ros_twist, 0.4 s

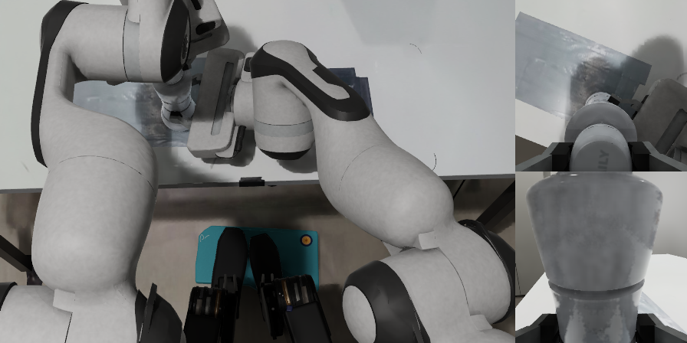R 696 137 72, 17 96 -21, 98 -18 0, 51. L 697 144 180, 0 0 -100, 39 -92 0, 39. Camera 139 7 1127, 37 0 -93, -1 -100 0

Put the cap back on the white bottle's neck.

right_twist: {linear: {x: 0.002, y: 0.001, z: 0.003}, angular: {x: 0.01, y: -0.01, z: 0.00}}
right_gripper: {position: 0.046}
left_twist: {linear: {x: 0.000, y: 0.000, z: 0.001}, angular: {x: 0.01, y: 0.00, z: -1.00}}
left_gripper: {position: 0.034}
